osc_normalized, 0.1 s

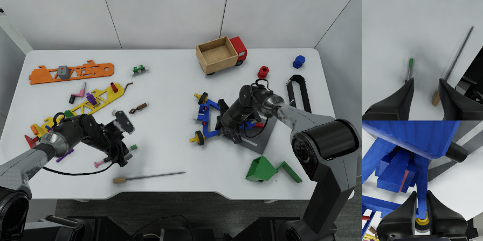R 318 -116 35, -9 30 -95, -94 -33 -2, 14. L 230 185 87, 2 -29 -96, -81 -57 15, 39. Camera 2 -3 847, 40 2 -92, 1 -100 -2

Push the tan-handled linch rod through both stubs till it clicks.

[0.000, 0.000, 0.000, 0.000, 0.000, 0.000, 1.00, -0.072, 0.034, -0.018, 0.019, -0.024, -0.100, 0.24]
